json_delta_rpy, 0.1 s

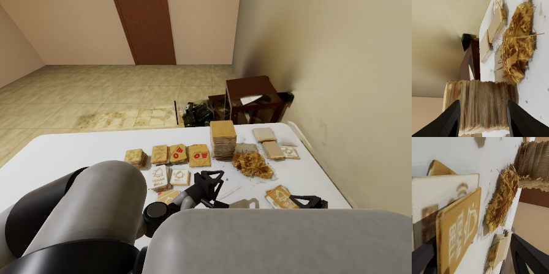R 257 -262 49, 67 57 -47, 36 31 88, 58. L 315 9 136, 63 -75 -20, -31 0 -95, 39. Base. Camera 66 59 603, 69 0 -72, 0 -100 0

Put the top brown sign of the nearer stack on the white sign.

{"right": {"position": {"x": -1.9, "y": 0.1, "z": -0.1}, "rotation": {"roll": 0.2, "pitch": -0.2, "yaw": 0.2}, "grip": 0.67}, "left": {"grip": 0.45}}
